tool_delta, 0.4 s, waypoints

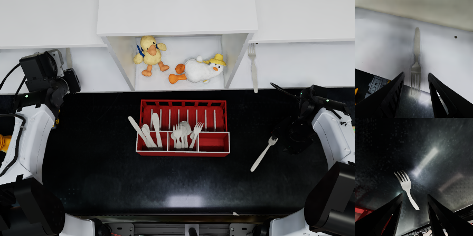R 322 803 134, -9 98 -15, 58 -7 -81, 42. L -361 708 330, -17 77 62, 97 0 26, 45. Camera 848, -2 96 27, 100 2 0

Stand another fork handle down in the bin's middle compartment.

R503488491508498496501 L500500500500500500501
